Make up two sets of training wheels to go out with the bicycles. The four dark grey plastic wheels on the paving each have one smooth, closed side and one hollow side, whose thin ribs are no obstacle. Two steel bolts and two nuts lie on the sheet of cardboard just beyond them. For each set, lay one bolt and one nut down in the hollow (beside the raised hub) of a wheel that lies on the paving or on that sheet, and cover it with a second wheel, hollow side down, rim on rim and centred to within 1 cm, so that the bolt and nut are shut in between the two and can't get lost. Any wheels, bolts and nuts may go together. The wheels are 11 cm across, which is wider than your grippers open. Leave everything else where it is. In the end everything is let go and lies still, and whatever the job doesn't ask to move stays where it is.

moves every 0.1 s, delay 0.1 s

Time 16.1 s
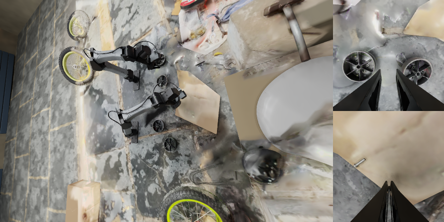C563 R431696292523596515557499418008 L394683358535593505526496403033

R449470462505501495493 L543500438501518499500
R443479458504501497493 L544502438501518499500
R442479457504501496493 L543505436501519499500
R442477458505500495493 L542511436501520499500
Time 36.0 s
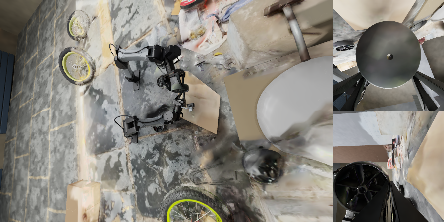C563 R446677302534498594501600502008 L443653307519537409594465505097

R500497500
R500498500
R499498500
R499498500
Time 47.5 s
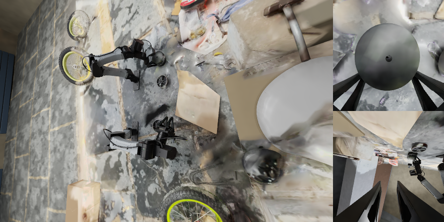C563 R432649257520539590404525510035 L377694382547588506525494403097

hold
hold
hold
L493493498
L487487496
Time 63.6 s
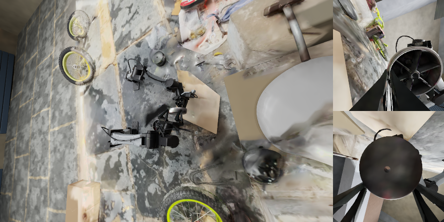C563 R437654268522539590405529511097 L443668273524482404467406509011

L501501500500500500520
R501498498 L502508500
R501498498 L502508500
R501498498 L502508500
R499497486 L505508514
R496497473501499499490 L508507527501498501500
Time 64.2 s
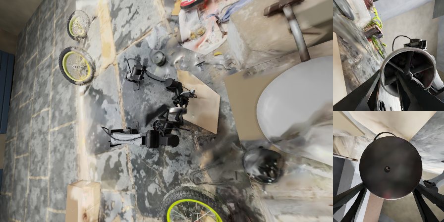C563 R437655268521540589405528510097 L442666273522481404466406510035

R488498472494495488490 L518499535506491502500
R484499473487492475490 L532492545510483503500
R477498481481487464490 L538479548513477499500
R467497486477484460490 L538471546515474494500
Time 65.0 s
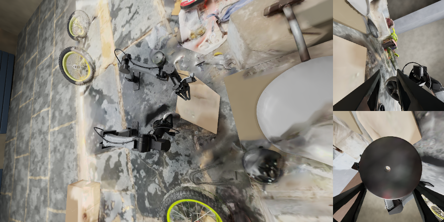C563 R422661258521557579423560477096 L454657290550511414481405477035

R461507481471475461490 L510488561530480494500
R461509480470474462490 L504485562532483494500
R460510479470472464490 L494484563534486495500
R460511479470471466490 L486484564536489497500
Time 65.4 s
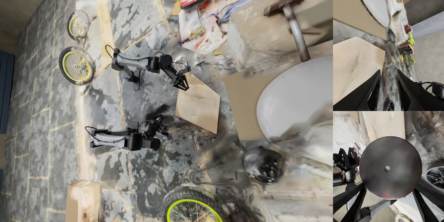C563 R411664255523568569450570448096 L453657303561536429493414450035

R460514478470469468490 L475486565537493499500
R460516478470468470490 L469487567538496500500
R459519477469466472490 L462488565537499502500
R460521476469465473490 L459488562536501504500
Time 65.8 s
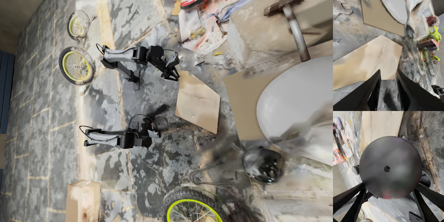C563 R396670250524580555494558418096 L438654320559566453505440420035

R460523476469464475490 L455489558534504506500
R460524476470463477490 L452489555532506507500
R467528478473468481490 L450490553530507508500
R473532481477472483490 L450490551529508509500
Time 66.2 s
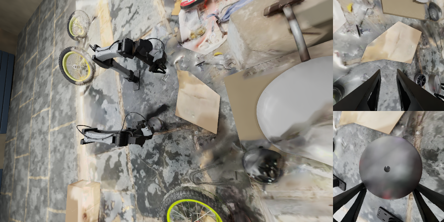C563 R382678245525588540534531411096 L418651334547585474506468405035

R485532488484482489490 L460492544525507507500
R493530494490489493490 L469494538521506506500
R499518497495495495490 L485498528514504504500
R497509499497497498490 L496501520509501502500
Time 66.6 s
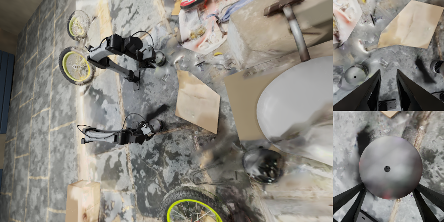C563 R377688242528591532552513416096 L402648343538592490500489401035

R498502500 L504503513506500501500
L503503511504499502500
L503503509503499502500
L503503508503499502500
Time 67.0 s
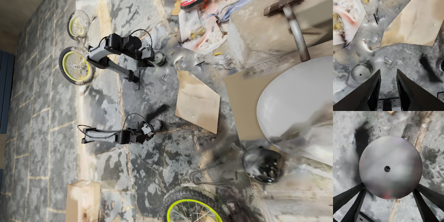C563 R377689242527591531553512416096 L401648346537593494498494400035

L504504507
L503505505
L503506503
L502504501
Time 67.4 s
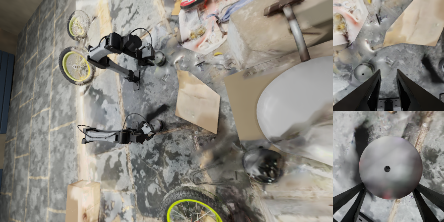C563 R376690242528591530554511417096 L402648347537593496499496400035

L501502500
hold
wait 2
R500506500
R500512500
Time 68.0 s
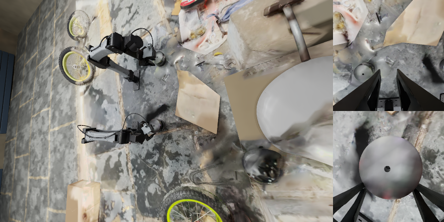C563 R377689242529591530554511417096 L402649347536593496499497400035

R498514500
R498513500
R499512500
R499513500
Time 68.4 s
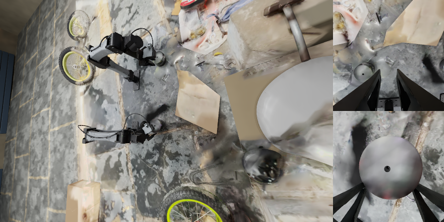C563 R377693242530590530554510417096 L402649347536593496499497400035

R498511500
R497507500
R499504500
R499504500
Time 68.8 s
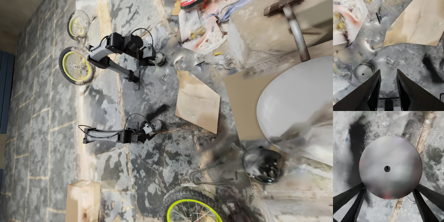C563 R377695242530590530554510417096 L402649347536593496499497400035

R499504500
R499504500
R499503500
hold
hold
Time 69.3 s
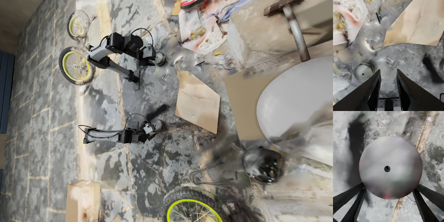C563 R376695242529591530554511417096 L402649347536593496499497400035

hold
hold
R500500500500500500514
hold
hold
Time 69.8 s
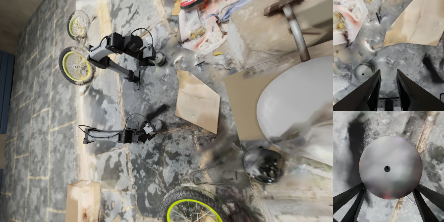C563 R376696242528591530554511417097 L402649347536593496499497400035

hold
hold
hold
R495494497
R489488493
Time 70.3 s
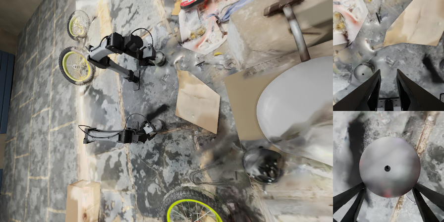C563 R376696242528591530554511417097 L402649347536593496499497400035

R487472491
R490458490500500496500
R498440490496500493500
R501430490492500492500
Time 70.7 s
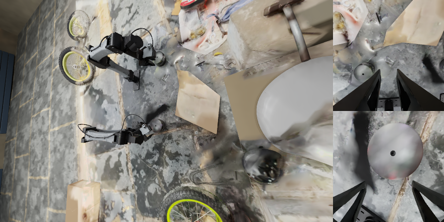C563 R369690240523593530554513417097 L402649347536593496499497400035

R502436490490501492500
R501447489489502493500
R501467492492502496500
R502480493495503497500
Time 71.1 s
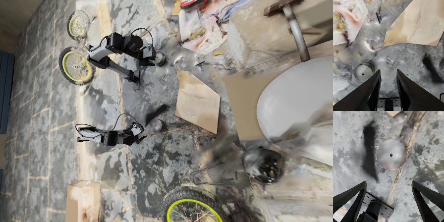C563 R368672238527594523556504417097 L402649347536593496499497400035

R502489495497503497500
R502491497498503498500
R502491498499502498500
R502490498499502498500
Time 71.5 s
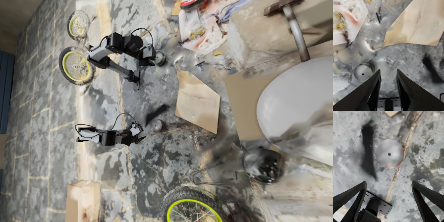C563 R368670237527594520555502417097 L402649347536593496499497400035

R501492498
R501495499
R500497499
R500498500
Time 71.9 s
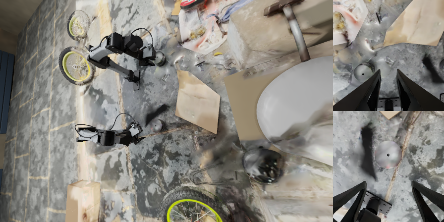C563 R368669237529594519554500416097 L402649347536593496499497400035

hold
hold
hold
hold
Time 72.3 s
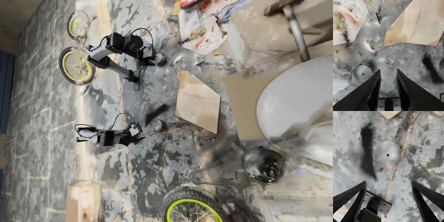C563 R369668237529594519554500416097 L402649347536593496499497400035

hold
hold
hold
hold
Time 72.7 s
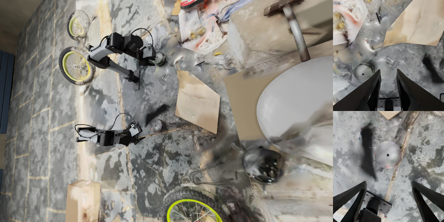C563 R369668237529594519554500416097 L402649347536593496499497400035

hold
hold
hold
hold
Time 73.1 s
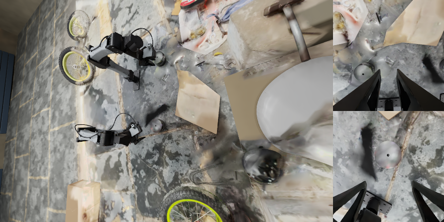C563 R369668237529594519554500416097 L402649347536593496499497400035

hold
hold
hold
hold
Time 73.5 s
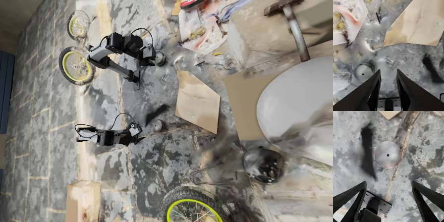C563 R369668237529594519554500416097 L402649347536593496499497400035

done
